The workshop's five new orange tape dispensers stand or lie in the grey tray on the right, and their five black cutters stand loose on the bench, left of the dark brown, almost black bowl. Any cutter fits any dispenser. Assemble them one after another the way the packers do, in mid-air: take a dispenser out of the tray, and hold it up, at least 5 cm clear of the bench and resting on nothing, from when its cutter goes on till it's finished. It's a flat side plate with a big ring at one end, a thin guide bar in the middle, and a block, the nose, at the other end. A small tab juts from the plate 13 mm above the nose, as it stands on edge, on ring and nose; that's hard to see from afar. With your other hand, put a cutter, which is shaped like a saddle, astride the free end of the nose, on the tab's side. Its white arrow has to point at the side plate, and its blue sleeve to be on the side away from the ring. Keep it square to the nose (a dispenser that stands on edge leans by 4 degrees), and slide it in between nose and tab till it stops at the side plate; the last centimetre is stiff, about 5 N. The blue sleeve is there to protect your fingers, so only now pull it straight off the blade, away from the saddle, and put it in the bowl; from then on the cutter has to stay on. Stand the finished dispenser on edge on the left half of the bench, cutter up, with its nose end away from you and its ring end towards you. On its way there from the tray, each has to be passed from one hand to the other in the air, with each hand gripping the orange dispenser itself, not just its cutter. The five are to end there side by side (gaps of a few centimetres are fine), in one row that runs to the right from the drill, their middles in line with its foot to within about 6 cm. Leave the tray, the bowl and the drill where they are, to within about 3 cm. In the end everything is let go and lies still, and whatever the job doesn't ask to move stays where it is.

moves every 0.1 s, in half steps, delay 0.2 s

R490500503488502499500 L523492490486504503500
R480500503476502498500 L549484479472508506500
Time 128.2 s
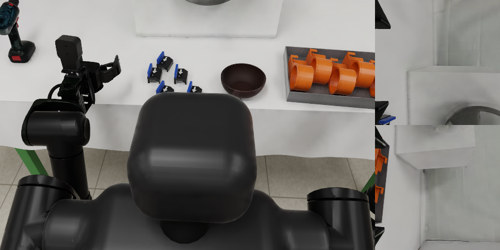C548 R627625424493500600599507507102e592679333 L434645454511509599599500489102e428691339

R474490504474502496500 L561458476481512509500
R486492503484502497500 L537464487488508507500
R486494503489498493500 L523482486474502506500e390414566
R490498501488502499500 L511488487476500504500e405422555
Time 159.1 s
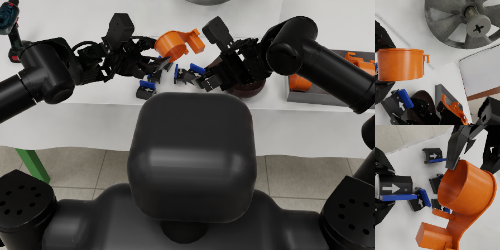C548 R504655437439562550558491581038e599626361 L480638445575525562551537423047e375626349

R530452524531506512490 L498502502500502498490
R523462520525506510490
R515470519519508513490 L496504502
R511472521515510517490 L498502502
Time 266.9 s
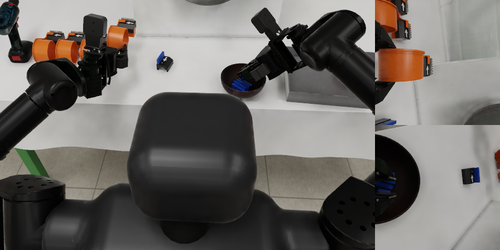C548 R536661447441570539555500584018e606627355 L441649469509524597599510489047e380648350

R500458500 L485518513e508518497
R498460498 L489518509500496498490
R498476498 L492510505
R498480498 L496506504
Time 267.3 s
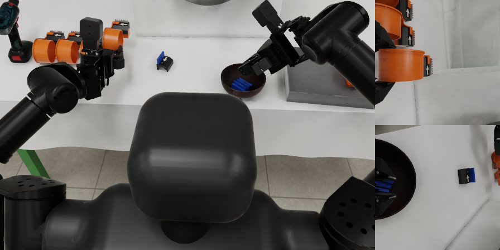C548 R537655447441571539555499584019e605625356 L437653472505523597599508493047e381650350

R500480498 L496504504
R500478500 L498504504
R500482498 L498504504
R500490498 L498508504
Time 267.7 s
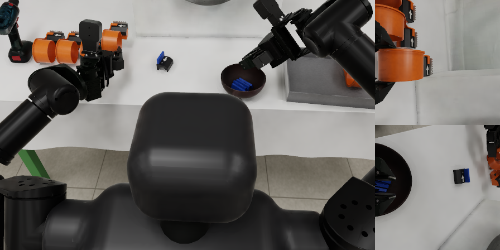C548 R537650447441571539555499584019e604622357 L436654473504523597600507494047e382652349

L496512504
L498510502
L498508504
L498510506
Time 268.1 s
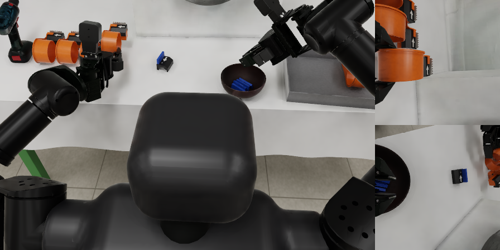C548 R537648447441571539555499584019e604621357 L435656474504523597600507494047e382652349

L498508504
L500504500
hold
hold
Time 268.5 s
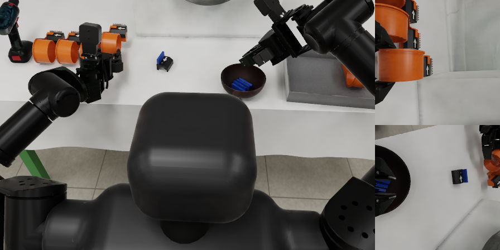C548 R537648447441571539555499584019e604621357 L434657474504523597600507494047e382652349

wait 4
R524502500496498494540 L502518500
R550504499493494486540 L502536502498500500490
R564506504495494482540 L500546500
R566508504495494480540 L500538500
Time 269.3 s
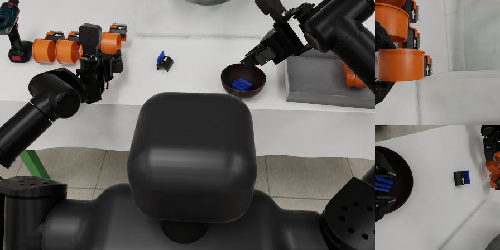C548 R539648446442573536553500585039e604619357 L435659474504522597600507494047e382653349

R566510502495494480534 L500526500
R564508502495494482521 L500518500
R566510502495496482508 L498508502
R566508502495496480500 L500504502
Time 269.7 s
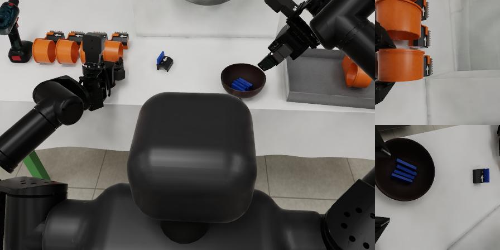C548 R551649446450581529547497588088e605614355 L435665474504524597600507494047e383655348

R566508500493494480500 L500504502498500500515
R566508500493494482500 L500504500498500500515
R564508502495494482500 L500504500500500500513
R562508502495494480500 L500504500500500500505
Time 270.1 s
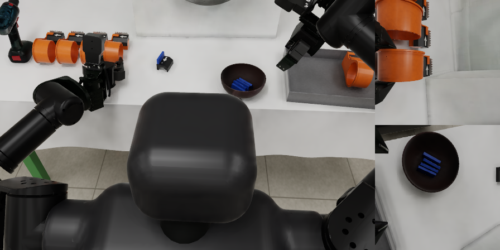C548 R564650446460589523542496590093e605610354 L435665474504523597600507494051e383655348

R564506500493494480500e498502502 L500506498
R562506500493492482500e498504504 L500504498
R560508502495492484500 L498492472
R562508500495494482500 L498480444
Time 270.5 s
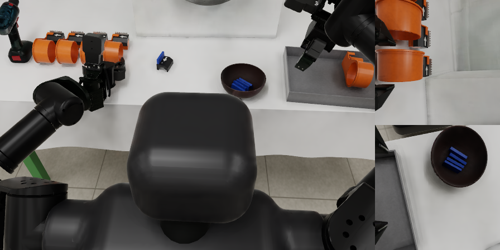C548 R577651446471594517537495593093e605609355 L435665474504523597600507494060e382655347

R562506500493494480500 L512474441
R560506500493494480500 L529478448498502502500
R560506500495494482500 L552490470488506501500
R562506500495492482500 L568496491480510501500
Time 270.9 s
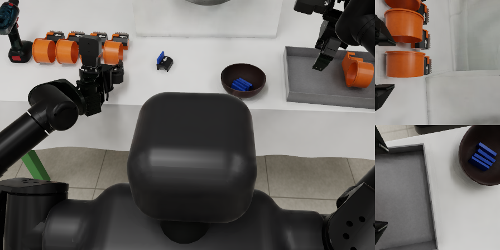C548 R589651446482598511531495595093e604608355 L436661465504524597600507495060e379653344

R564506500493492482500 L575490505480512501500
R562506498493494482500 L571492507478510501500e554506562
R562506498493494482500 L571494505476510502500e558502562
R562504500493494480500 L571490505478510501500
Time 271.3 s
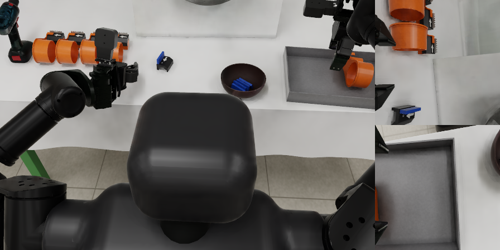C548 R602652446494600506524495597093e602608357 L449661462510537592599507487060e384652352

R556504500495494482500 L557488508480510501500
R550506499495494486500 L550494505482510501500
R544506497495496488500 L536496506486506501500
R536506498495498488500e485492509 L534500504486506501500
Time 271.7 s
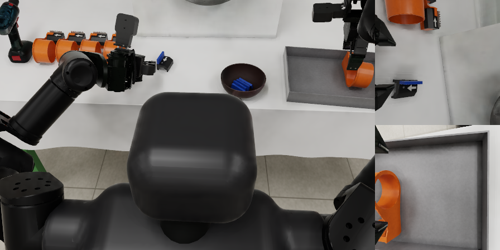C548 R614653446506600502519497598093e600607359 L462660463516552584597505478060e395651363

R528504498495496490500e485490509 L526500502488504503500
R528502500497496492500 L522498502492504503500
R522504501498498494500 L518500501492504501500
R518504499 L514502501492502501500
